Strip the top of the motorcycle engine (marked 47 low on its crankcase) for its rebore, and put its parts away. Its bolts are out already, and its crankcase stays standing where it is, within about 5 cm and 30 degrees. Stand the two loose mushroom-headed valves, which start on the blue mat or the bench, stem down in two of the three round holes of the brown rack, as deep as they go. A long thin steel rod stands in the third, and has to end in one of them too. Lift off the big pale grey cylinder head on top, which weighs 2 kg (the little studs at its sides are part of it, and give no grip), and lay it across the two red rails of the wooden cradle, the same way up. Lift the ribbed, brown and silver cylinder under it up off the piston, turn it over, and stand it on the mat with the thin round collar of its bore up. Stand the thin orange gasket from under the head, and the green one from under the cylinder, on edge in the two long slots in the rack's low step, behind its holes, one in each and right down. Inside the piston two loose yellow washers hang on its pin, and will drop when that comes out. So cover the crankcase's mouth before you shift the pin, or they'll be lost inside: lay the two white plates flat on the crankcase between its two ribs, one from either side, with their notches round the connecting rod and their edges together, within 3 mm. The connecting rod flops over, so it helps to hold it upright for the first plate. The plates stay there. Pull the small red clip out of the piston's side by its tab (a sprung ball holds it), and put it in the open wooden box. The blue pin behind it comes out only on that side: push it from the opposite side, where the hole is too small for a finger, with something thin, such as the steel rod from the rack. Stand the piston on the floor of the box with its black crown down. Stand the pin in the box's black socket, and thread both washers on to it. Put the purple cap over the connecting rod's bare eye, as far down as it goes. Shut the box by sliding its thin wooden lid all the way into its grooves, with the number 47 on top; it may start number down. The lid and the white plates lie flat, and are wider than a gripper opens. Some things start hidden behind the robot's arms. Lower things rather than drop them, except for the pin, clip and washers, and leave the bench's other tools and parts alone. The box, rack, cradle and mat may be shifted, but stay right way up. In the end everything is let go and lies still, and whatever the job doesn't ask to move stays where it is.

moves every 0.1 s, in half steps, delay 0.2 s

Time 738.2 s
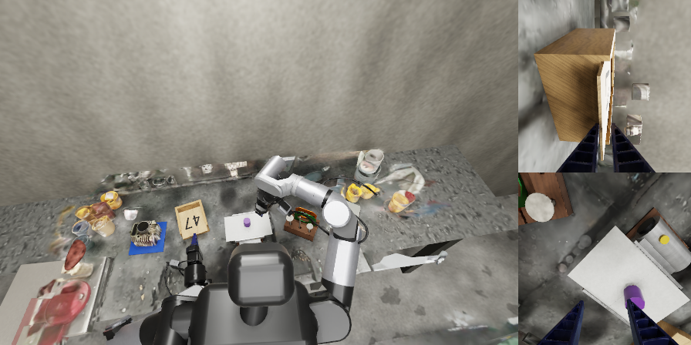C551 R501741382500600499443499418045e556667339 L417772372475509596497400508015e384742264

hold
L500502496
L503502492
L503502492
L505500492
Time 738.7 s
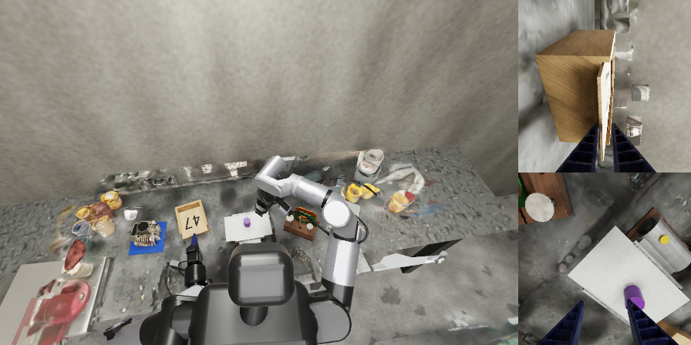C551 R501741382500600499443499418045e556667339 L417772371474509596497400508016e384743264

L505500490
L505500492
L500502496500500500485
L500500498500500500485
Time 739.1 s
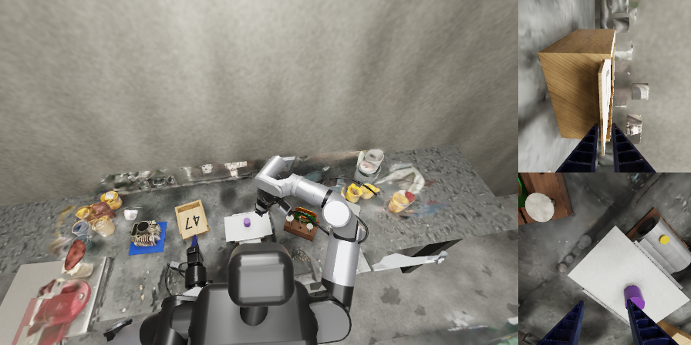C551 R501741382500600499443499418045e556667339 L418773370474509596497400508016e384743263

L500502498500500500495
hold
hold
hold
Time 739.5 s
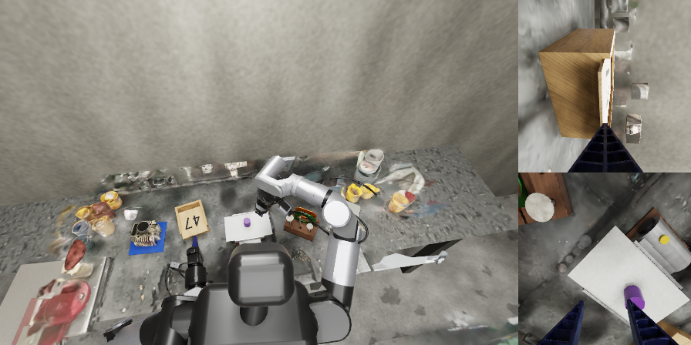C551 R501741382500600499443499418045e556667339 L418772370474509596497400508000e384743263

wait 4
L495500512
L490502521
L490496527
L490496523
L492494521
L495496514
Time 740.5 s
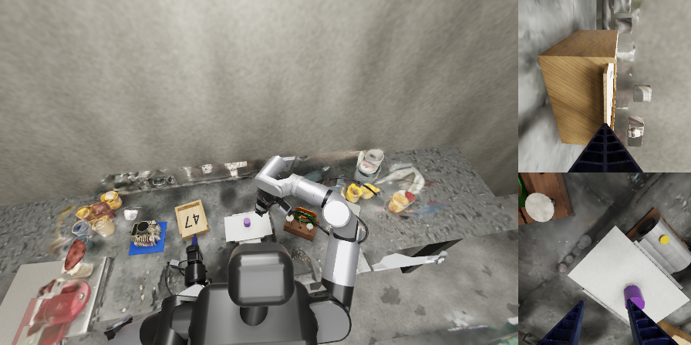C551 R501741382500600499443499418045e556667339 L417773372474509596497400509000e384743265

L495496512
L495496512
L493494513
L495496514
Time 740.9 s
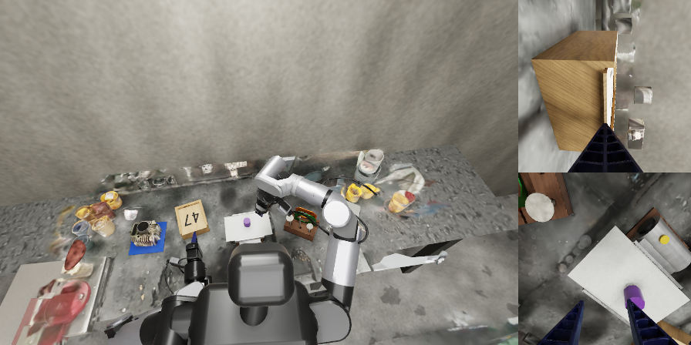C551 R501741382500600499443499418045e556667339 L416773375474509596497400509000e384743267

L495496512
L495496510
L497496508
L498496506
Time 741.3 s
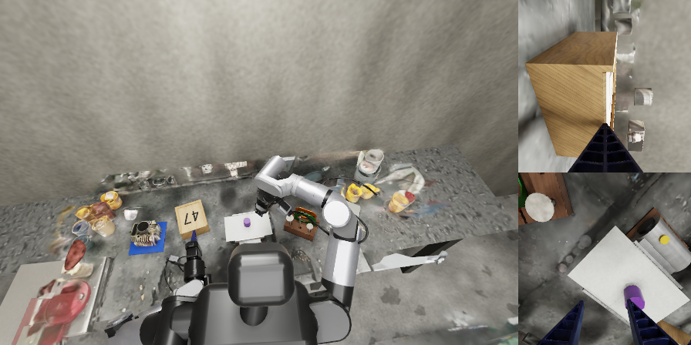C551 R501741382500600499443499418045e556667339 L415773377474509596497400509000e384743268

L498496504
L498496504
L498496504
L498496504
L498496502
hold
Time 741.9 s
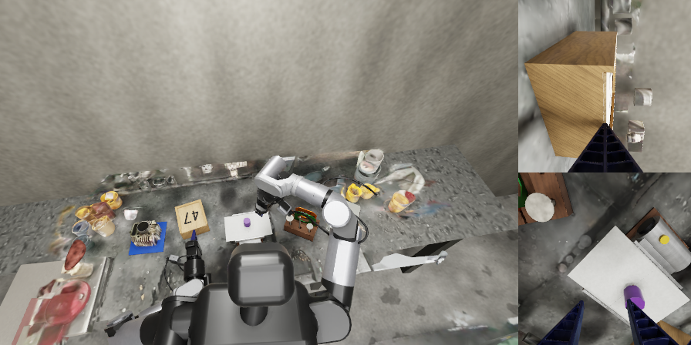C551 R501741382500600499443499418045e556667339 L415773378474509596497400508000e384743268

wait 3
L510492473500500500514
L520486449500500500510
L527496442496502498507
L517500465
L517474461498500500535
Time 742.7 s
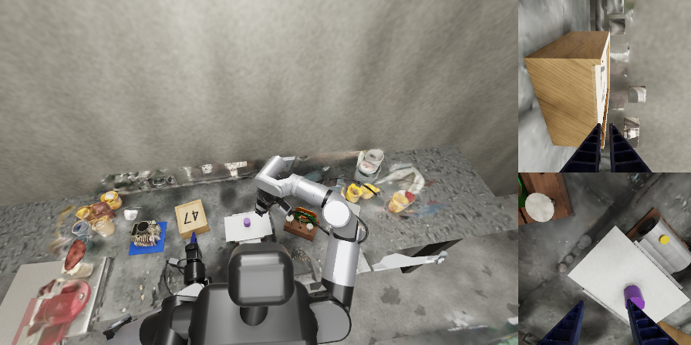C551 R501741382500600499443499418045e556667339 L416770373474508596498400507011e384742265

L522444446500500500535
L519464461498502496522
L509494487
L502506496
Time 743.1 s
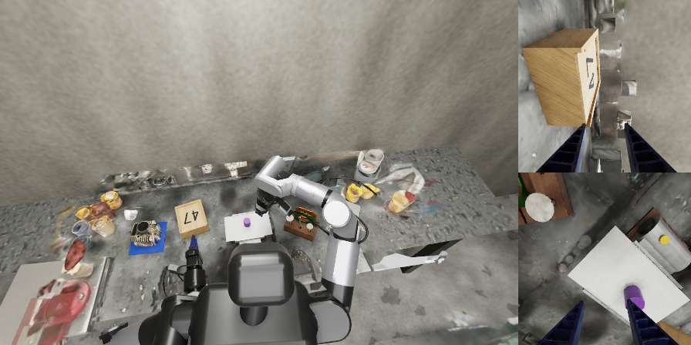C551 R501741382500600499443499418045e556667339 L420764365474508596498400508041e383740260

L502504496
L502504496
L502506496
L502504496
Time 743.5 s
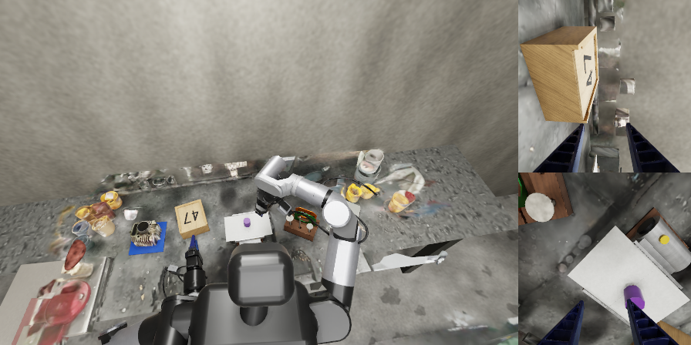C551 R501741382500600499443499418045e556667339 L421762363475508596497400508045e382739260

hold
hold
hold
hold
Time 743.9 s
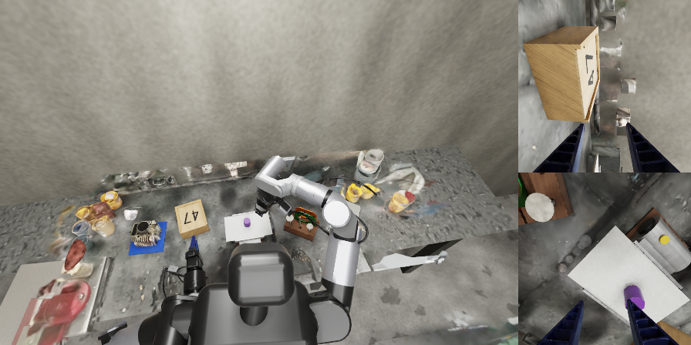C551 R501741382500600499443499418045e556667339 L421763363475509596497400509045e382739259

hold
hold
hold
hold
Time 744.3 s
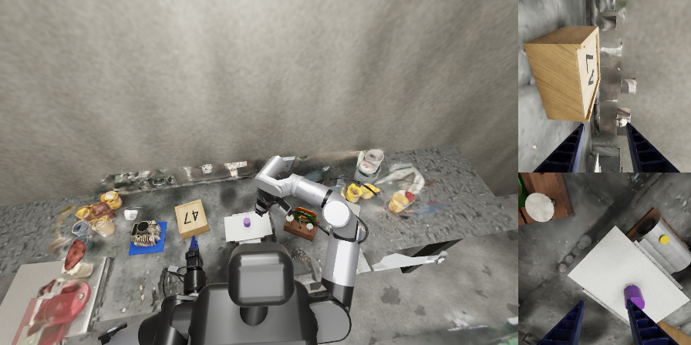C551 R501741382500600499443499418045e556667339 L421763363475509596497400509045e382739259

hold
hold
hold
hold
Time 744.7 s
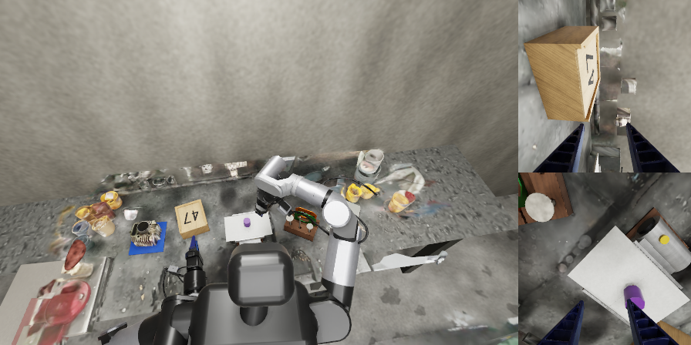C551 R501741382500600499443499418045e556667339 L421763363475509596497400509045e382739259

hold
hold
hold
hold
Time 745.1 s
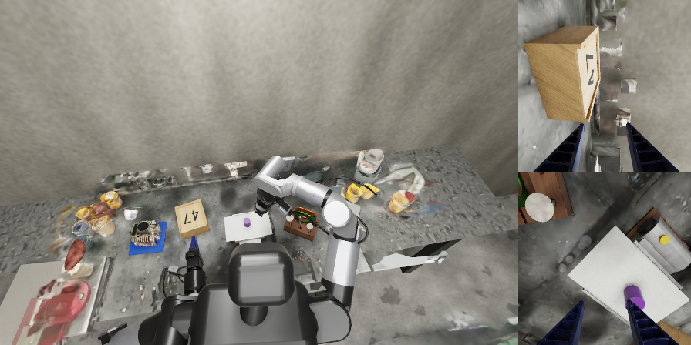C551 R501741382500600499443499418045e556667339 L421763363475509596497400509045e382739259

done
